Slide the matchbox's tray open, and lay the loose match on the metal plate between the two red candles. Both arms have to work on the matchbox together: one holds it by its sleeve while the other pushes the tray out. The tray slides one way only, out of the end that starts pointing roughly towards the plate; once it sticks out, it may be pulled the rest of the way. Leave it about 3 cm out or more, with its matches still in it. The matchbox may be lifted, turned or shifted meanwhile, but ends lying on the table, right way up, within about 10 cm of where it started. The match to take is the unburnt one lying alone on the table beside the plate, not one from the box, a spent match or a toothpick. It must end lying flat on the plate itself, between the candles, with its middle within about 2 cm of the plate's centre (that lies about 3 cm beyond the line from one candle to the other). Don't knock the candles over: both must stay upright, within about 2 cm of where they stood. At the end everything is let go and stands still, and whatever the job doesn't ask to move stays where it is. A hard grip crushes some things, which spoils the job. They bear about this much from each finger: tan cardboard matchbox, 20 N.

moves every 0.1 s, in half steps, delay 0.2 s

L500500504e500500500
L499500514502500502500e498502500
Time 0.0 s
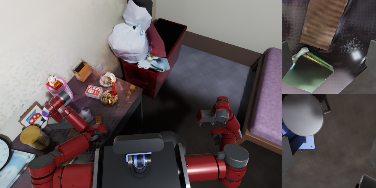C557 R601761359499600500600501506078e634744337 L385760350501600499600499505078e430734332

L500500528504500504500e494506500
L502502538504500504500e492510502
L503504548506500504500e490510501
L509506557506500504500e488512501
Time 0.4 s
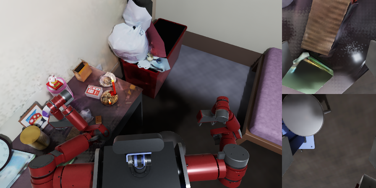C557 R601761359499600500600501506078e634744337 L386760354500600501600500505077e430735332

L516508561506500504500e486514501
L522510563e486516501
L532516562502500500500e484516501
L539520556e484518499
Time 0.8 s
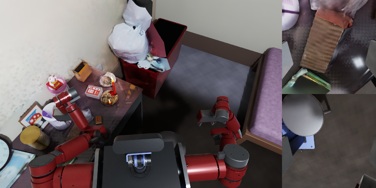C557 R601761359499600500600501506078e634744337 L389761367497600505600503506077e427737333

L547526549498498500500e486518497
L552530539496496498500e486518497
L554534531494498498500e484518497
L553538521492496498500e486516497
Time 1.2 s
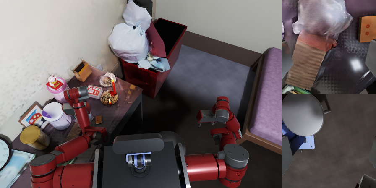C557 R601761359499600500600501506078e634744337 L399766379498600505600502508077e424741332

L553540511490496497500e488516497
L552542503488496497500e488514497
L544540495488496499500e488514497
L537534490488494499500e490510497
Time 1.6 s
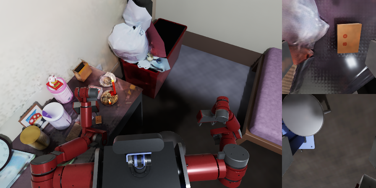C557 R601761359499600500600501506078e634744337 L411774384501600499599500511077e421744332

L529528492490496499500e492508498
L520522493492498500500e494506500
L510512495e496504500
L504504496e498502500
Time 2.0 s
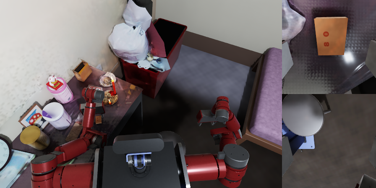C557 R601761359499600500600501506078e634744337 L419781382502600491599500515077e420746331

hold
hold
hold
hold
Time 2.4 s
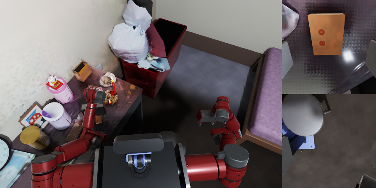C557 R601761359499600500600501506078e634744337 L420782381502599490599500515077e419747331

L498512500500500500495
L498524498500500500495
L496528496500500500495
L498516496500500500495
L498516498498500500495
L500526500500500500495e484514495
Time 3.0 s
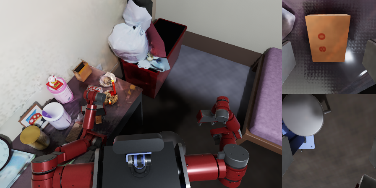C557 R601761359499600500600501506078e634744337 L419786381502600490599500515071e418749330

L500520498500500502495e482514495
L496516498498500502495
L498516500500500500495
L500510500500500500495
